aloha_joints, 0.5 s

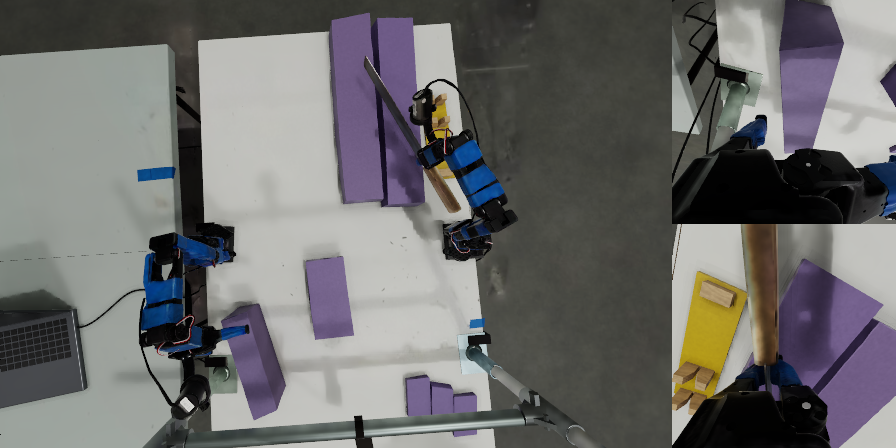R joints 64 5 -11 89 94, 196 -199 109, 10 6 -99, -50 87 0, 2. L joints 76 -19 1 78 100, -219 263 163, -48 -12 -87, 31 -95 -4, 99. Camera 5 4 717, 7 0 -100, -1 -100 0
[1.335, -0.326, 0.009, 1.368, 1.738, 0.90, 1.112, 0.088, -0.193, 1.562, 1.640, 0.02]

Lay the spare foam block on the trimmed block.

[1.335, -0.326, 0.009, 1.368, 1.738, 0.90, 1.489, 0.274, -0.418, 1.633, 1.619, 0.00]
